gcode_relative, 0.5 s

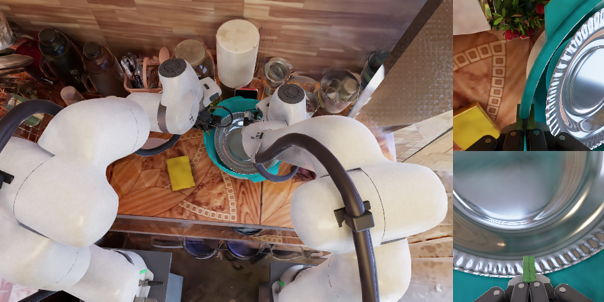R 452 -166 80, 1 0 -100, 100 -7 1, 0. L 459 59 139, -1 -19 -98, -6 -98 19, 6. Camera -15 -36 1150, 37 2 -93, 8 -100 1

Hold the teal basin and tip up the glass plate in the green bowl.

T1 G91 G1 X-3.8 Y3.6 Z-11.1 A-0.6 B0.3 C1.8 S0.0
T2 G91 G1 X0.0 Y0.0 Z0.0 A0.0 B0.0 C0.0 S0.0
